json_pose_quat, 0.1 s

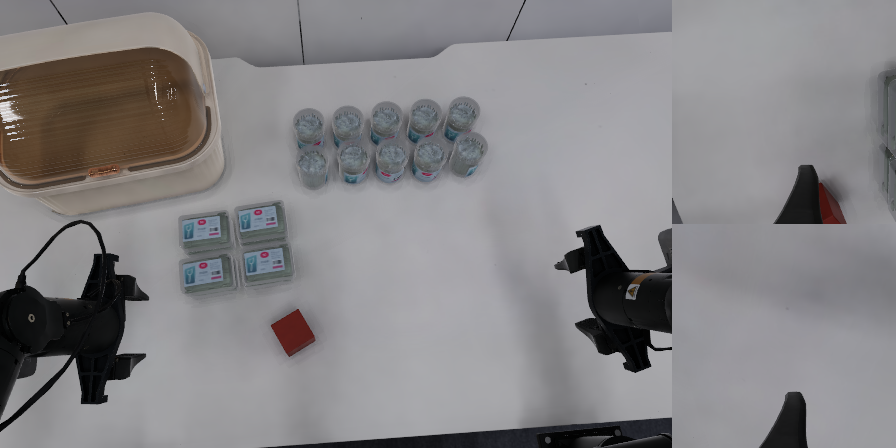R 204 -289 189, 28 7 -96, -93 -24 -29, 73. L 216 273 171, 13 -17 -98, 99 -8 15, 66. Camera 85 28 845, 34 -3 -94, -9 -100 0
{"right": {"position": [0.204, -0.289, 0.189], "rotation": [0.115, -0.783, 0.605, -0.092], "gripper": 0.073}, "left": {"position": [0.216, 0.273, 0.171], "rotation": [0.109, 0.735, 0.669, -0.010], "gripper": 0.066}}

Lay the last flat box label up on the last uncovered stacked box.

{"done": true}
